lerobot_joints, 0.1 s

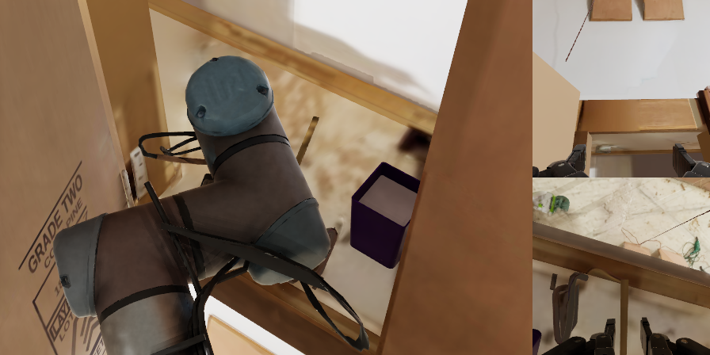R joints -34 -123 -45 -91 80 39, 580 308 37, 26 7 -96, -28 96 -1, 28. L joints 154 -107 116 -135 -139 48, 254 599 101, 85 3 -52, -1 100 3, 88. Camera 149 1 764, 52 37 -77, 57 -82 0
{"right_j1.pos": -34.5, "right_j2.pos": -122.8, "right_j3.pos": -44.5, "right_j4.pos": -90.7, "right_j5.pos": 80.1, "right_j6.pos": 39.4, "right_grip.pos": 32, "left_j1.pos": 154.5, "left_j2.pos": -106.9, "left_j3.pos": 115.6, "left_j4.pos": -135.3, "left_j5.pos": -139.0, "left_j6.pos": 48.1, "left_grip.pos": 100}

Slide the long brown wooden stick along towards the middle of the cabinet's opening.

{"right_j1.pos": -34.6, "right_j2.pos": -122.0, "right_j3.pos": -47.6, "right_j4.pos": -88.4, "right_j5.pos": 80.1, "right_j6.pos": 39.3, "right_grip.pos": 32, "left_j1.pos": 154.5, "left_j2.pos": -106.9, "left_j3.pos": 115.6, "left_j4.pos": -135.3, "left_j5.pos": -139.0, "left_j6.pos": 48.1, "left_grip.pos": 100}
